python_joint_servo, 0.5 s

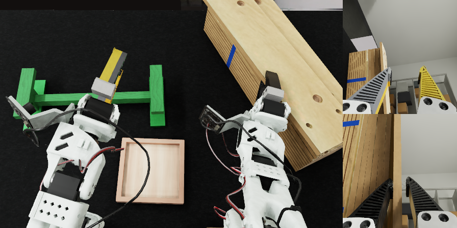R joints 13 -27 72 -39 -1, 251 -179 162, 97 -23 -9, 6 -10 99, 8. L joints 11 -70 62 7 -10, 210 53 239, 96 -28 1, -8 -21 97, 27. Camera -13 -6 573, 43 -3 -90, 0 -100 3
right.servo_j([0.226, -0.472, 1.252, -0.685, -0.020])
right.gripper.move(0.008)
left.servo_j([0.185, -1.214, 1.090, 0.119, -0.177])
left.gripper.move(0.027)

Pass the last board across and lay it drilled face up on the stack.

right.servo_j([0.245, -0.452, 1.221, -0.734, 0.008])
right.gripper.move(0.000)
left.servo_j([0.185, -1.214, 1.092, 0.119, -0.177])
left.gripper.move(0.028)
